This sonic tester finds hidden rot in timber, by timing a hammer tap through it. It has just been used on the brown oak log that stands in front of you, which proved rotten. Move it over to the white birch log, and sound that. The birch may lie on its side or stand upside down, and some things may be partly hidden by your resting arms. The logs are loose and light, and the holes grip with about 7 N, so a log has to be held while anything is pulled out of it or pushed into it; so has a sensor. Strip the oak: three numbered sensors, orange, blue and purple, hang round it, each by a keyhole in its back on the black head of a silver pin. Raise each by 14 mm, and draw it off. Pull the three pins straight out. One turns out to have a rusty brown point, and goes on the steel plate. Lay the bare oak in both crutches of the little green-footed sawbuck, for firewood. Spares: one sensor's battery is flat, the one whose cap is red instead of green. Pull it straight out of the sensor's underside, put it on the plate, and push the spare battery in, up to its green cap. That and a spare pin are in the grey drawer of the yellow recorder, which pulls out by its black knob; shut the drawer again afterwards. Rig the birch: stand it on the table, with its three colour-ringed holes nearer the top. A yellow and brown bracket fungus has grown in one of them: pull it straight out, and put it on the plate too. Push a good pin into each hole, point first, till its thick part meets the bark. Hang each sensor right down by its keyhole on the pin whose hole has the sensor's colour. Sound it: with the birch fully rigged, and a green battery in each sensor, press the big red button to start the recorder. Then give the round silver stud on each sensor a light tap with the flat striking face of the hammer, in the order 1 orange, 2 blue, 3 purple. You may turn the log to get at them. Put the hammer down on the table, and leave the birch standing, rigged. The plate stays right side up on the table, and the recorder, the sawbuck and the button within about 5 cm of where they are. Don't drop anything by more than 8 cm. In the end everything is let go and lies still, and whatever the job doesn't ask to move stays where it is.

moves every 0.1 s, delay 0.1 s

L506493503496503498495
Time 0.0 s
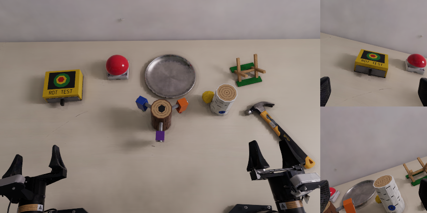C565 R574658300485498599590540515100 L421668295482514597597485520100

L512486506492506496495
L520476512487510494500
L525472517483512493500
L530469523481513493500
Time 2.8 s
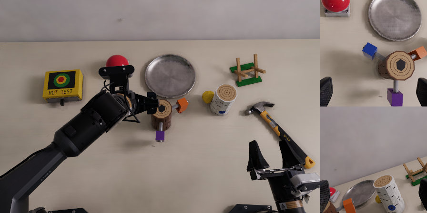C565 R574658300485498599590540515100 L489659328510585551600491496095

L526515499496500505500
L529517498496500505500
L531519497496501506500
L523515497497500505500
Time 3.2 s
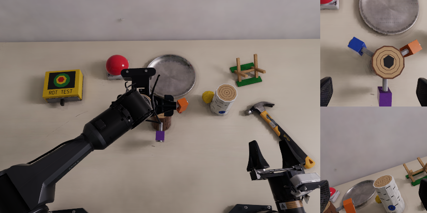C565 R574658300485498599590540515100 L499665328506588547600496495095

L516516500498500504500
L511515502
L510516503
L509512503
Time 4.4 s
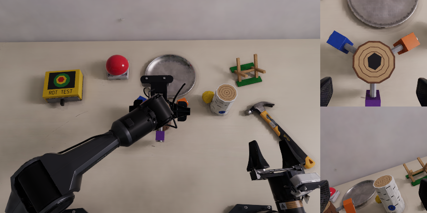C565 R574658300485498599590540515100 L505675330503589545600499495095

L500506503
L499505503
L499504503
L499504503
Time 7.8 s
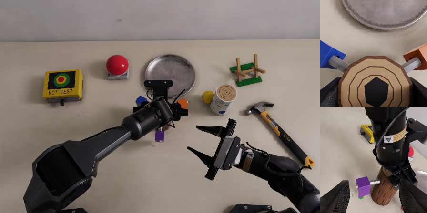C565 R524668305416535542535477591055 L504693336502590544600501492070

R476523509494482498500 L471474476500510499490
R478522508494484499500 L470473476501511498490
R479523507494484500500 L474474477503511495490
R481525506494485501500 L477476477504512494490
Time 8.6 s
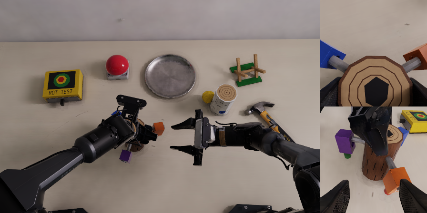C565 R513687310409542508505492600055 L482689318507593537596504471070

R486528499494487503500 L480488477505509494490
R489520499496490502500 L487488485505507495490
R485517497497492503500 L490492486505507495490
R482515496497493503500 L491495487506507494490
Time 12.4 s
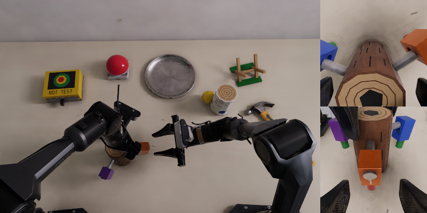C565 R499700308408538490490501599055 L473692307501600502577501436094

L498500499500561501500
L498500500500563501500
L498500500500563501500
L499500500500563501500
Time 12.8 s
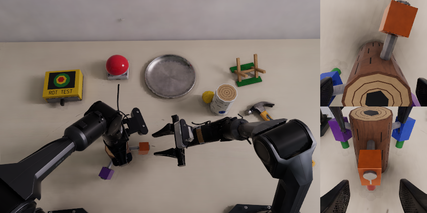C565 R499700308408538490490501599055 L474692307502600501526501404094

L498501499500563502500
L498500499500563502500
L498500499500563502500
L498500499500555502500
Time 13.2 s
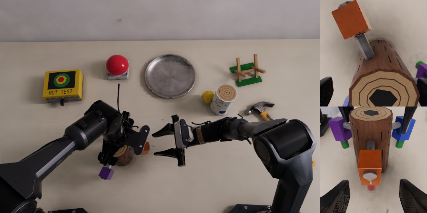C565 R499700308408538490490501599055 L475692307502600500450501414094

L498501499500547501500
L497501499500529501500
L497501500500516501500
L498501499500506501500
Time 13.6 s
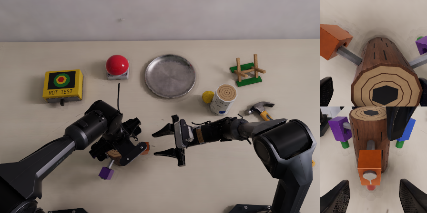C565 R499700308408538490490501599055 L475692306502600499420501440094

L498501499
L498501500500501501460
L497501500500501501460
L499501501500501500470
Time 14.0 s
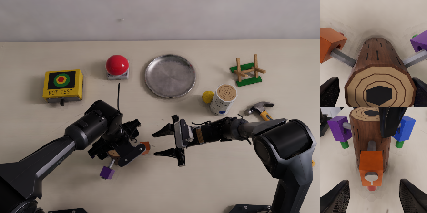C565 R499700308408538490490501599055 L474692305500600497419498441069

L502500503501500499481
L502500503501500499481
L502501502501500499481
L501501502
L501500502
L501500502
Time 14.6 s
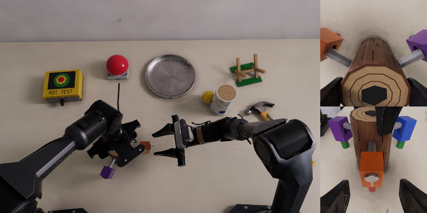C565 R499700308408538490490501599055 L474692305500600497419498442070

L501500502
L501501502
L501502502
L501503501
L501503501
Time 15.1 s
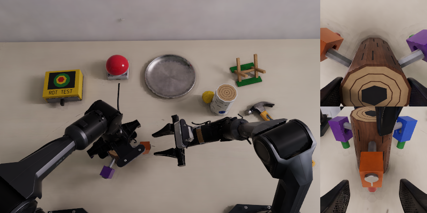C565 R499700308408538490490501599055 L474692305500600497418498443070

L501503502
L501503502
L501503502
L501503501
L501503501
L501503501
L501503502
L501503502
L501503502
L501503501
L501503501
L501503502
L501503502
R494502499 L501503501
R487503498 L501503502
R480506498500501500500 L501503501
R478506498 L501503501
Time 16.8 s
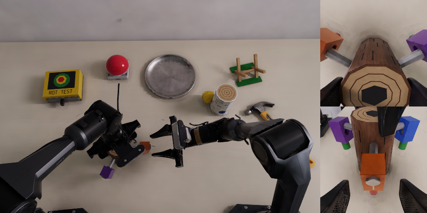C565 R496701307408538490489501599055 L474692305500600498418498443070

R483505499 L501503502
R486504500 L501503502
R487503500 L501503501
R492502500 L501503502
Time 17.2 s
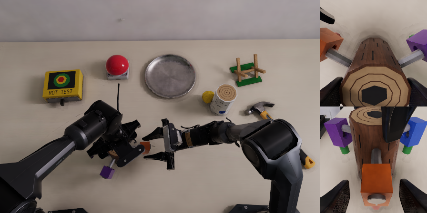C565 R491702306408538490490501599055 L474692305500600498418498443070

R496501501 L501503502
L501503501
L501503501
L501503502
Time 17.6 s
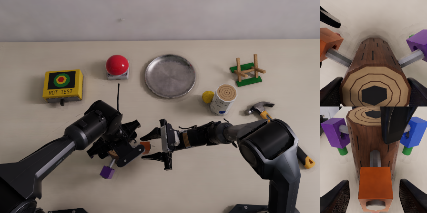C565 R490703306408538491490501600055 L474692305500600498418498443070

R499499501501501500464 L501503502
R500500501501501500464 L501503501
R500500501500501500478 L501503502
R500500500500500500491 L501503502
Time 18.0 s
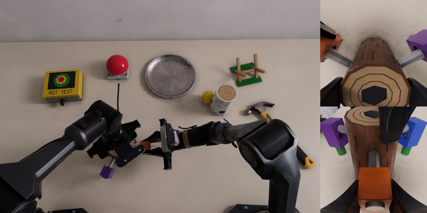C565 R489703306408538492491500600028 L474692305500600498418498443070

R500499499500500500491 L501503501
R500500499499500500491 L502503501
R501499499500500497490 L501503502
R501499499500500494490 L501503502
R501498499500500490490 L501503501
R502497499501499488490 L501503501
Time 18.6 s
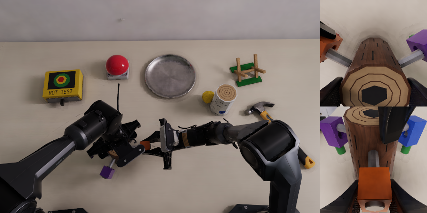C565 R490703306410543492492501600028 L474692305500600498418498443070

R502492500501499490490 L501503502
R502488500502499494490 L501503501
R501486500501499497490 L501503501
R500486501 L501503502
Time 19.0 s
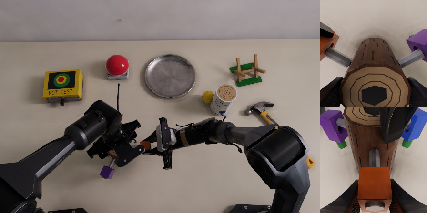C565 R491702306414551492491501600028 L474692305500600498418498443070

R499489501 L501503501
R499492501 L501503501
R499494501 L501503502
R499494501 L501503502
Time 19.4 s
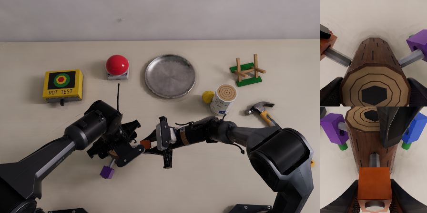C565 R491700306415552491491502600028 L474692305500600498418498443070

R499495501 L501503501
R500497500 L501503501
L501503502
L501503502
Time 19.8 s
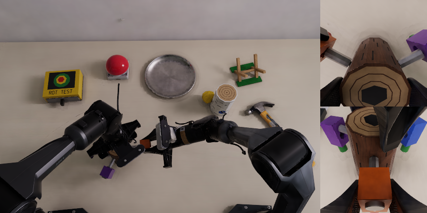C565 R491699306415551492490500600028 L474692305500600498418498443070

L501503501
L501503501
L501503502
L501503502
L501503501
R503500500 L501503501
R507501500 L501503502
R514501500 L501503502
R521502500 L501503501
R526501487 L501503501
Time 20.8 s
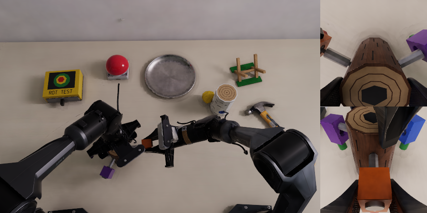C565 R493699307415552492491500600028 L474692305500600498418498443070

R529501475 L501503501
R520500477 L501503502
R504496474500503504490 L501503502
R491492469501507506490 L502503501
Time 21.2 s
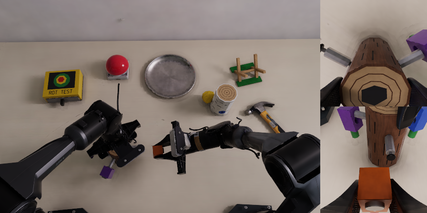C565 R501699300415552492491500600028 L474692305500600498418498443070

R491493475501506505490 L501503501
R483496480501511504490 L501503501
R476497482500516503490 L501503501
R479499486500515502490 L501503501
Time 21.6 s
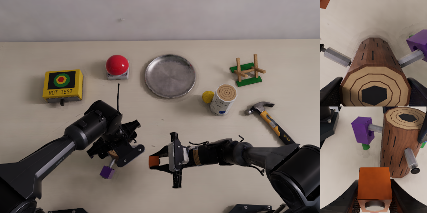C565 R495696291412547501501499600028 L474692305500600498418498443070

R489506483499517499490 L501503502
R497513478498520496490 L501503502
R505523475497519493490 L501503501
R512528480497517491490 L501503501
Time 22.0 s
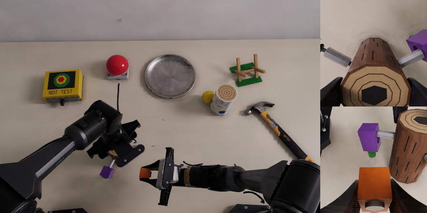C565 R491698283414548514516500599028 L474692305500600498418499443070

R512528491498511494490 L501503502
R509529496499506496490 L501503502
R505525499500502498490 L501503501
R502518500 L501503501
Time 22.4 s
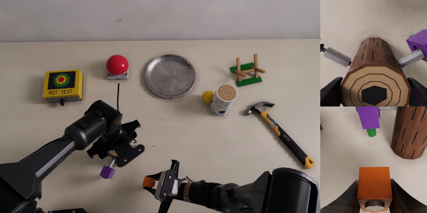C565 R494708279420555523528501596028 L474692305500600498418499443070

R501511500 L501503502
R501507500 L501503501
R502505500 L501503501
R503505500 L501503501
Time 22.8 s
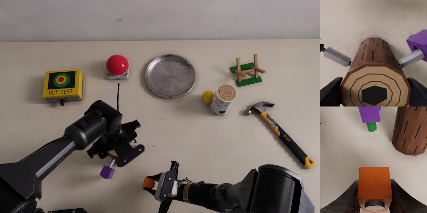C565 R494709279419554523528500596028 L474692305500600498418499443070

R503505500500501499523 L501503501
R503505500500501499523 L501503501
R503505500500500499515 L501503501
R502504499 L501503501
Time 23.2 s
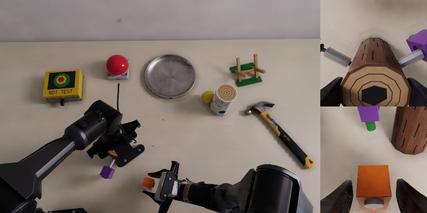C565 R494710280419554524529500596049 L474692305500600498418499443070

R504500498 L501503502
R507496497 L501503501
R518489494 L501503501
R526481491 L501503502
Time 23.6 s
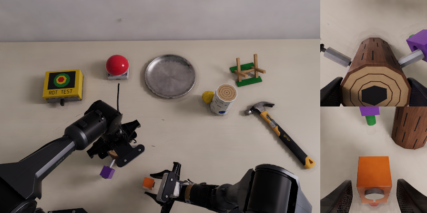C565 R497710278420555524529500596049 L474692305500600498418499443070

R528472489499499502485 L502503501
R525468489498497503485 L501503501
R516458492498494506492 L501503501
R508451496499492509500 L501503501
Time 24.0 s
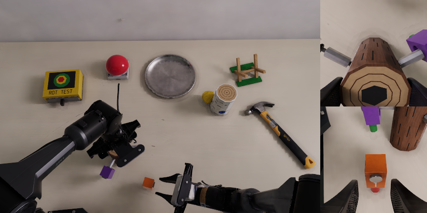C565 R505698276416550521526502597035 L474692305500600498418499443070

R496459509502491507500 L502503501
R487469521505491504500 L501503501
R485478524506492503500 L501503502
R486489530505492502500 L501503501
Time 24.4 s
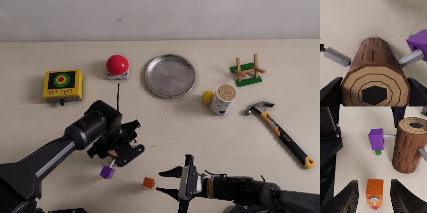C565 R502686280410542514516500599035 L474692305500600498418499443070

R485498535504491501500 L501503501
R484500539503490501500 L501503502
R488499527502493501500 L501503502
R496504527501493501500 L502503501
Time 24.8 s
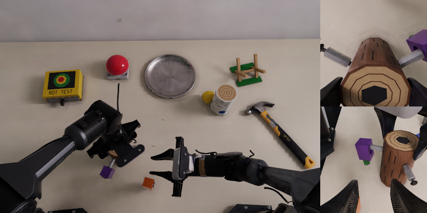C565 R498686290409541508507497600035 L474692305500600498418499443070

R502510532500492500500 L501503501
R504513538499490500500 L501503502
R504510526499492500500 L501503501
R504511521499493500500 L502503501
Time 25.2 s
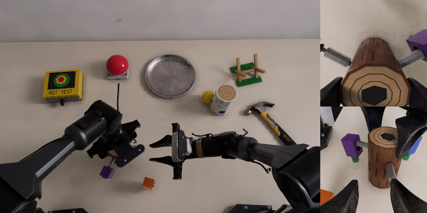C565 R498691301409541498497498600035 L474692305500600498418499443070

R504512519498494499500 L501503501
R504512520498495499500 L501503501
R503508514499497499500 L501503501
R497504508 L501503501
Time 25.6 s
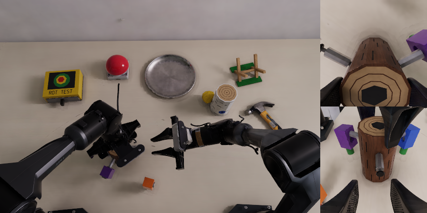C565 R499695306410542491491500600035 L474692305500600498418499443070

R492502504 L501503501
R489501503 L502503502
R489501504 L501503501
R491501505 L501503501
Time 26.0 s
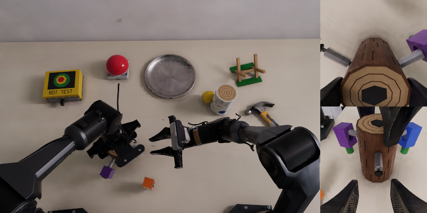C565 R496696305409541490489501599035 L474692305500600498418499443070

R492501506 L501503501
R491502506 L501503502
R491502507 L501503501
R494502507 L501503501
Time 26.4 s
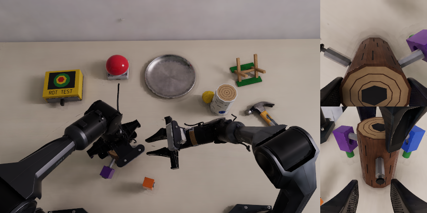C565 R493696305409541489489501599035 L474692305500600498418499443070

R497501507 L501503502
R499501507 L501503502
R500501507 L501503501
R500501507 L501503501
R500501507 L501503501
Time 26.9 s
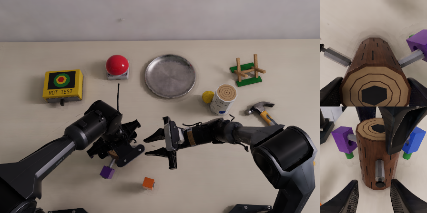C565 R493696305409541490489501599035 L474692305500600498418499443070

R500501506 L501503501
R500501504 L501503501
R500500502 L501503501
L501503501
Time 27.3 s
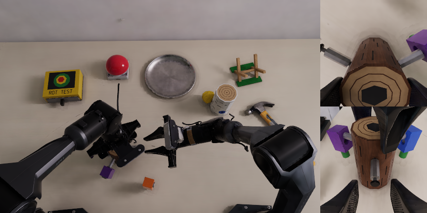C565 R493696306410542491490500600035 L474692305500600498418499443070

L501503502
L501503501
L502503501
R493502500 L501503501
R487503499 L501503501
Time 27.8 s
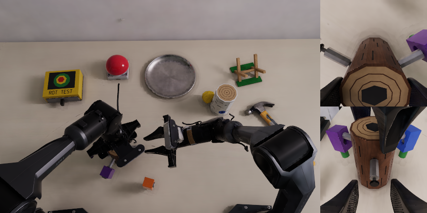C565 R493697306410542492491500600035 L474692305500600498418499443070

R480505499 L502503501
R477505498 L501503501
R482504499 L501503502
R489503499 L502503501
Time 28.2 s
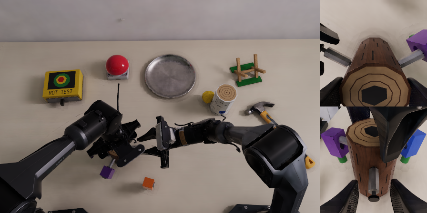C565 R486698306410542491490500600035 L474692305500600498418499443070

R495502500 L502503501
R498501500 L501503501
R499500500500500501472 L501503502
R500500500500500501472 L501503502
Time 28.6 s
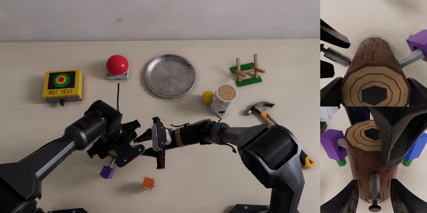C565 R484699306410542491491500600029 L474692305500600498418499443070

R500500500500500501486 L501503501
L501503501
L502503501
L502503501
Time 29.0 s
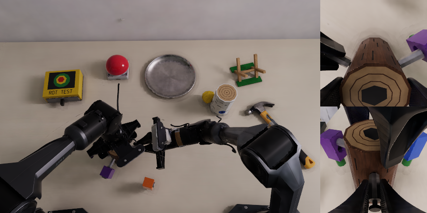C565 R484699306410542492491500600012 L474692305500600498418499443070

L501503501
L501503501
L501503501
R501499499 L502503501
R506498500 L501503501
R511497500 L501503501
R517497501 L501503501
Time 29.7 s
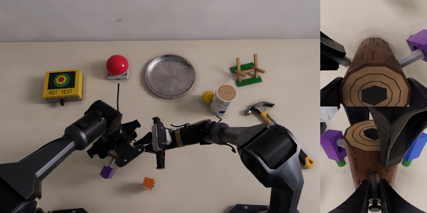C565 R485699306409541492492501600011 L475692306501600499418500442070

R520497500 L500503500
R520496500 L499503499
R517496500 L499502499
R514496499 L499502499
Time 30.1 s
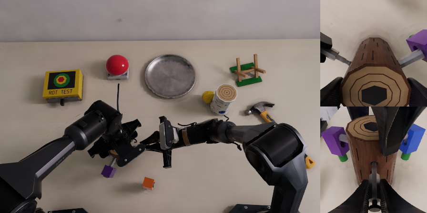C565 R491699307409541492492502600011 L475692306501600499418500442070

R512495499 L499502499
R511495499 L499502499
R510495498 L499502499
R509495498 L499502499
